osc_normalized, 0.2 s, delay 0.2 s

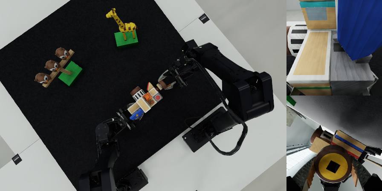R 316 -183 140, 8 92 -38, -85 -13 -51, 51. L 287 -7 102, 8 -99 -15, -100 -8 0, 62. Camera 294 -49 833, 5 -3 -100, -57 -82 0

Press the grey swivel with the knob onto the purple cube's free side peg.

[-0.004, 0.017, 0.000, -0.009, 0.003, 0.020, 0.33, 0.000, 0.000, 0.000, 0.000, 0.000, 0.000, 0.09]
